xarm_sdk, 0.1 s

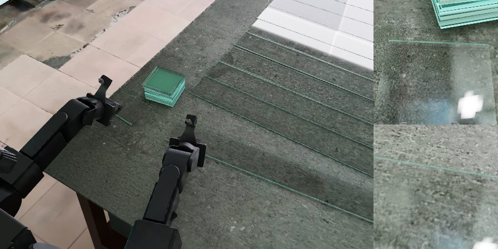R 611 -48 61, 81 23 -55, 28 -96 2, 23. L 602 234 63, 83 -3 -56, -4 -100 -1, 23. Camera -83 -476 1055, 56 36 -75, 55 -84 0
right.set_servo_cartesian([611.1, -48.3, 60.8, 177.6, -56.8, 18.6])
right.set_gripper_position(197)
left.set_servo_cartesian([602.2, 233.7, 62.7, -179.4, -56.1, -3.0])
left.set_gripper_position(194)

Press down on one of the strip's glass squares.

right.set_servo_cartesian([621.7, -25.7, 48.3, 178.5, -54.3, 19.6])
right.set_gripper_position(71)
left.set_servo_cartesian([615.1, 234.3, 50.7, -179.4, -54.1, -3.4])
left.set_gripper_position(78)
